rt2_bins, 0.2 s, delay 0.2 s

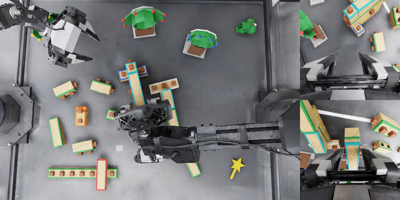R 39 14 77, 45 12 -89, -25 97 0, 44. L 194 156 114, -6 -58 -81, -91 36 -19, 51. Camera -7 -11 712, 9 -1 -100, 2 -100 1

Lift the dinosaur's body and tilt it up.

0 128 128 128 128 128 128 54 128 128 128 128 128 128 21
